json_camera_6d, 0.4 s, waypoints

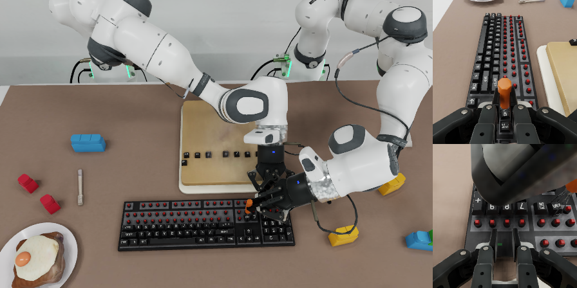R 154 162 932, 1 99 10, -100 1 -3, 22. L 92 158 842, -81 37 45, -4 -81 59, 14. Camera 876, 2 -59 -81
{"right": {"position": [0.154, 0.162, 0.932], "rotation": [0.032, 0.104, -0.994, -0.999, 0.014, -0.030], "gripper": 0.022}, "left": {"position": [0.092, 0.158, 0.842], "rotation": [-0.583, -0.457, -0.672, -0.038, -0.810, 0.585], "gripper": 0.014}}

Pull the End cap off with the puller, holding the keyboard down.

{"right": {"position": [0.156, 0.165, 0.937], "rotation": [0.038, 0.119, -0.992, -0.999, 0.019, -0.036], "gripper": 0.022}, "left": {"position": [0.092, 0.158, 0.842], "rotation": [-0.581, -0.458, -0.673, -0.039, -0.810, 0.585], "gripper": 0.000}}
